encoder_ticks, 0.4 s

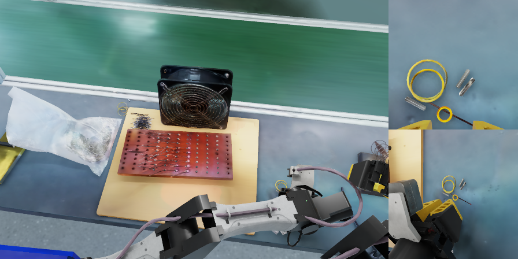R joints -49 99 96 -90 -40 -42, 279 -385 226, 47 46 -76, 0 -86 -52, 94. L joints -68 148 131 -53 -39 -64, 308 -257 53, 69 -1 -73, 3 -100 4, 22. Camera -116 -44 968, 54 7 -84, 13 -99 0
1489,3179,3141,1028,1588,1572,94,1269,3736,3540,1446,1606,1324,22

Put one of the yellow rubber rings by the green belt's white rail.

1489,3179,3141,1028,1588,1572,94,1287,3768,3539,1477,1623,1364,20
